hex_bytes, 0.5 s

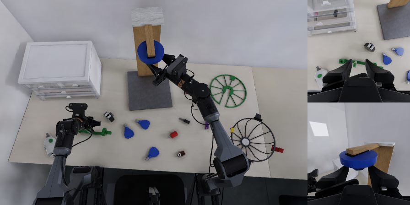R 15 622 429, -75 0 66, 66 2 75, 54. L -307 901 267, -1 91 41, 100 3 -6, 37. Camera 1088, 2 93 37, 100 -2 0

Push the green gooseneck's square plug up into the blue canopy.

7FF80C6807F57FF8027276F87AB9707AD593880A3A
